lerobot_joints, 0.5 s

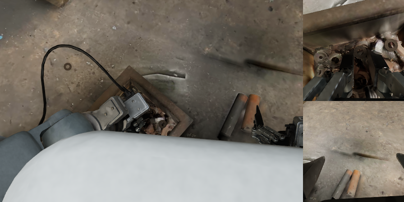R joints -114 73 29 123 12 -13 3, 306 -219 248, 82 10 -56, 13 -99 1, 101. L joints 65 -53 22 -92 -19 27 3, 307 53 52, 37 -44 -81, -77 -64 0, 19. Camera 83 19 1197, 21 2 -98, 9 -100 0
{"right_j1.pos": -114.1, "right_j2.pos": 72.8, "right_j3.pos": 28.7, "right_j4.pos": 122.8, "right_j5.pos": 11.9, "right_j6.pos": -13.2, "right_j7.pos": 2.8, "right_grip.pos": 100, "left_j1.pos": 65.0, "left_j2.pos": -53.0, "left_j3.pos": 21.5, "left_j4.pos": -92.1, "left_j5.pos": -19.3, "left_j6.pos": 26.6, "left_j7.pos": 2.6, "left_grip.pos": 19}

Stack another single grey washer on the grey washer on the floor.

{"right_j1.pos": -114.1, "right_j2.pos": 72.8, "right_j3.pos": 28.7, "right_j4.pos": 122.8, "right_j5.pos": 11.9, "right_j6.pos": -13.2, "right_j7.pos": 2.8, "right_grip.pos": 100, "left_j1.pos": 65.5, "left_j2.pos": -51.3, "left_j3.pos": 20.6, "left_j4.pos": -96.3, "left_j5.pos": -20.4, "left_j6.pos": 29.9, "left_j7.pos": 2.3, "left_grip.pos": 12}
